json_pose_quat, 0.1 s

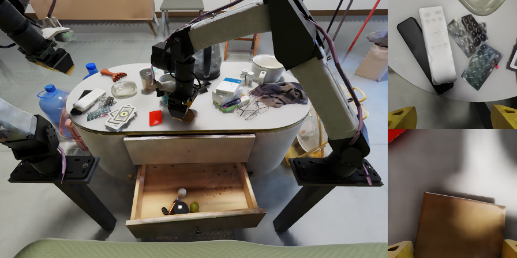R 219 37 489, 2 7 -100, 94 -34 0, 61. L 238 400 635, 30 -15 -94, -42 -91 1, 55. Camera -276 -8 900, 71 1 -71, 1 -100 0
{"right": {"position": [0.219, 0.037, 0.489], "rotation": [0.024, -0.818, -0.573, -0.030], "gripper": 0.061}, "left": {"position": [0.238, 0.400, 0.635], "rotation": [0.040, 0.963, -0.210, 0.164], "gripper": 0.055}}

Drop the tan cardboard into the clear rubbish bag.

{"right": {"position": [0.226, 0.019, 0.567], "rotation": [0.024, -0.822, -0.568, -0.036], "gripper": 0.056}, "left": {"gripper": 0.056}}
